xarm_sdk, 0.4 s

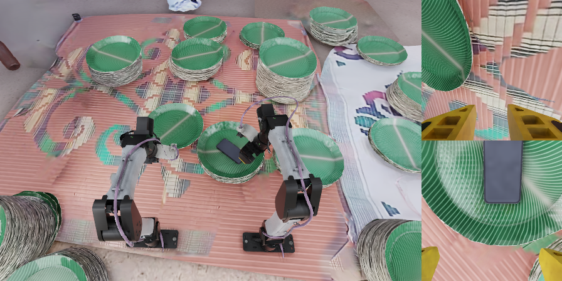R 313 -158 191, 17 22 -96, 76 -65 -2, 87. L 299 239 172, 40 1 -92, -92 3 -40, 27. Camera -185 -5 982, 57 2 -82, 3 -100 0
right.set_servo_cartesian([312.7, -158.0, 191.5, -178.9, -16.2, 49.1])
right.set_gripper_position(786)
left.set_servo_cartesian([299.2, 239.1, 172.3, -156.6, 1.1, -91.1])
left.set_gripper_position(243)

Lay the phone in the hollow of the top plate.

right.set_servo_cartesian([311.2, -156.6, 195.5, -179.1, -17.1, 49.5])
right.set_gripper_position(795)
left.set_servo_cartesian([299.2, 239.3, 172.2, -156.6, 1.1, -91.0])
left.set_gripper_position(252)
